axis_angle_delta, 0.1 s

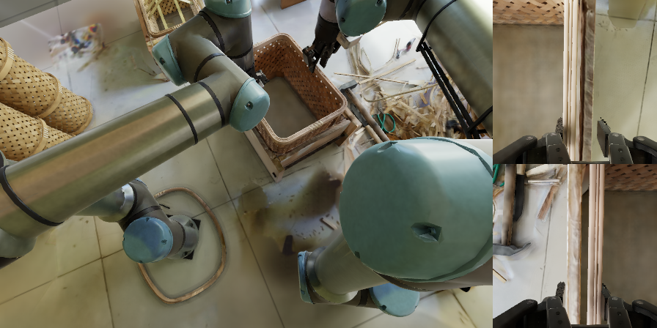R 605 -104 214, -1 1 -100, -62 78 1, 39. L 440 107 218, 0 -1 -100, -62 78 -1, 39. Camera 85 -1 759, 28 13 -95, 16 -98 -9

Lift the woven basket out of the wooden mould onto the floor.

right position: -0.1 0.0 2.1; rotation: -0.60 -0.60 -0.53 0.8; gripper: 2.1
left position: 0.1 -0.1 1.7; rotation: 0.85 0.51 0.16 0.6; gripper: 2.1
